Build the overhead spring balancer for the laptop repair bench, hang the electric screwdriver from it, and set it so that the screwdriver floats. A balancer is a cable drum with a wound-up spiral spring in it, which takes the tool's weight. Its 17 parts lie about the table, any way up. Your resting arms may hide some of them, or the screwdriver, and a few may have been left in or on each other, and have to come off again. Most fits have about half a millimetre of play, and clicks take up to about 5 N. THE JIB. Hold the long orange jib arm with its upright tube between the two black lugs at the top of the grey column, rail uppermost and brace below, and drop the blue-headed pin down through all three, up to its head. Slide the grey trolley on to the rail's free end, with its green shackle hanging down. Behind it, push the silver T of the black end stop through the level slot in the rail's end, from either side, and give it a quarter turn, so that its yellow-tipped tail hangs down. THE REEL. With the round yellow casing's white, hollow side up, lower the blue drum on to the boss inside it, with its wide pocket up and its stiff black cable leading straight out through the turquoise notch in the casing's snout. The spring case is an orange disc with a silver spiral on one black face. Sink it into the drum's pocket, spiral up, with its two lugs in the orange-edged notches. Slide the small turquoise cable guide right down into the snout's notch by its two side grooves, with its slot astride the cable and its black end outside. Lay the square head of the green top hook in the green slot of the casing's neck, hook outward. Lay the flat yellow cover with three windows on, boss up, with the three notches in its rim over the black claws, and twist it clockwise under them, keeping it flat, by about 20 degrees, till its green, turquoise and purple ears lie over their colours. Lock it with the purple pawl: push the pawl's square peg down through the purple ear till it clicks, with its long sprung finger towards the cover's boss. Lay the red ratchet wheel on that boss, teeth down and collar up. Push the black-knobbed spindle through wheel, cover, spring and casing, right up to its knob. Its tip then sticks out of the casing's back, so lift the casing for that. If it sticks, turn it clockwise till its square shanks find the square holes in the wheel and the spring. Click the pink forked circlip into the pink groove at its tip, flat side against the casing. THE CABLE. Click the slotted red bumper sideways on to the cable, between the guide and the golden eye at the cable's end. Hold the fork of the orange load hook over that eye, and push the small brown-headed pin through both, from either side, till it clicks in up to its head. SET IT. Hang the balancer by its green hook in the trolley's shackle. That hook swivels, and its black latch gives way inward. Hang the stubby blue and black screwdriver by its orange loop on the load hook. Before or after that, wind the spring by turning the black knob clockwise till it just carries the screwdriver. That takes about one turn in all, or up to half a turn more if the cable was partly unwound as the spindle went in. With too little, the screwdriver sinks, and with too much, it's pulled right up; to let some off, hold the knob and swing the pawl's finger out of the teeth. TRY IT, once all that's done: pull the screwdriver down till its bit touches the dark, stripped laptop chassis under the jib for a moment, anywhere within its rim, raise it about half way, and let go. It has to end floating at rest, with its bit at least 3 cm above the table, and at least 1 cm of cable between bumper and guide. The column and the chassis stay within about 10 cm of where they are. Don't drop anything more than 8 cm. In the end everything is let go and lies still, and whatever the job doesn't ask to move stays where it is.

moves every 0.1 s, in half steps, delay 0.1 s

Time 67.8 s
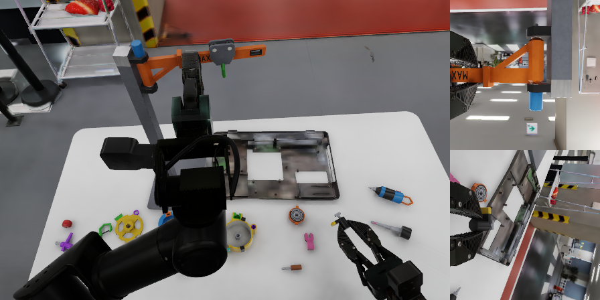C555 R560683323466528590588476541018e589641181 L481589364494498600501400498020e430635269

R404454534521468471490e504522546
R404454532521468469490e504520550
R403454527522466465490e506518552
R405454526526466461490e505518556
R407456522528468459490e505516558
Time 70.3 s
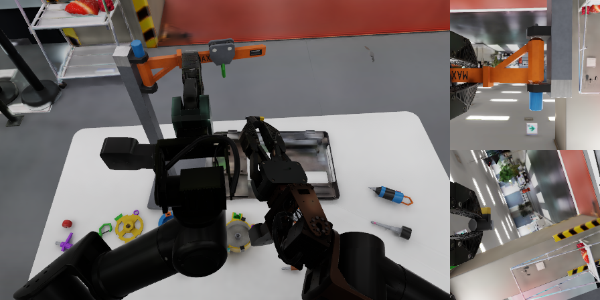C555 R508619354477504597408466480018e596638248 L481589364494498600501400498020e430635269

R508412498535510478490e507476530
R506416492533510480490e505476528
R504422490533510484490e503478524
R505432488529510485490e503480522
R505442488525508489490e503482518
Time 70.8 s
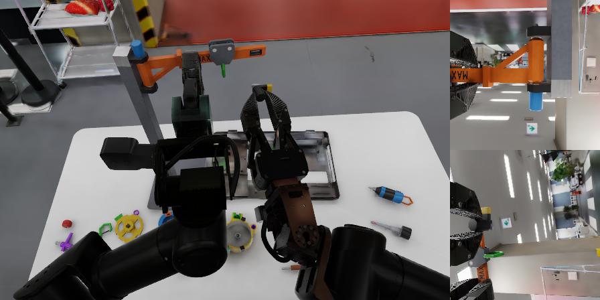C555 R510599352485478596402490483018e597632255 L481589364494498600501400498020e430635269

R503448488520506491490e503484514
R500460490516506493490e501488512
R500470490512504495490e502492508
R500484494506502496490e502494504
R502492498e502496502
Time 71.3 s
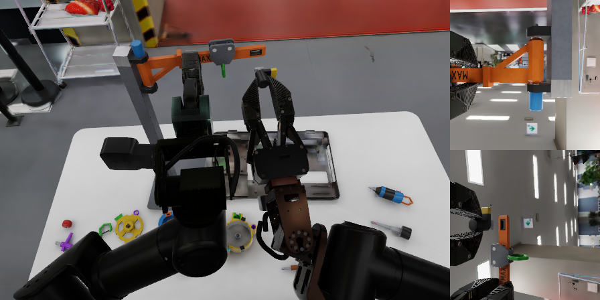C555 R511589350488465593401499486018e597629258 L481589364494498600501400498020e430635269

R502496500
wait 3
R500496508
R497496518
R497498524502498502490
R497498522
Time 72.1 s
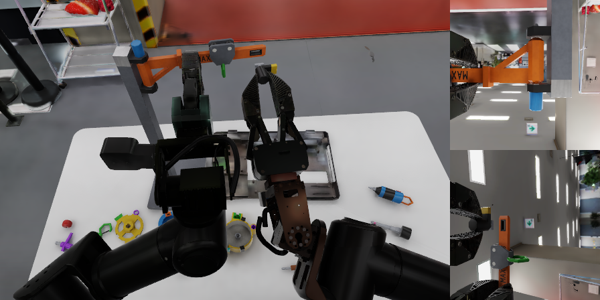C555 R511588352488464593401499486018e597629259 L481589364494498600501400498020e430635269

R499500518
R497496514
R497496516
R497498516
R497498516
